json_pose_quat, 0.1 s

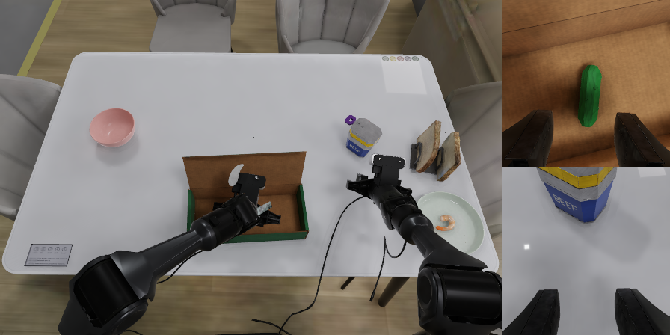R 418 -331 77, 71 -7 -71, -14 -99 -4, 35. L 323 -10 88, 39 -9 -92, -23 -97 0, 39. Camera -3 -5 896, 49 -1 -87, -1 -100 1
{"right": {"position": [0.418, -0.331, 0.077], "rotation": [0.007, 0.920, -0.073, 0.384], "gripper": 0.035}, "left": {"position": [0.323, -0.010, 0.088], "rotation": [0.022, 0.972, -0.112, 0.203], "gripper": 0.039}}

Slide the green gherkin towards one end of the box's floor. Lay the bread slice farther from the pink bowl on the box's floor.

{"right": {"position": [0.434, -0.411, 0.078], "rotation": [0.030, 0.876, -0.087, 0.474]}, "left": {"position": [0.325, -0.016, 0.090], "rotation": [0.019, 0.971, -0.110, 0.209], "gripper": 0.040}}
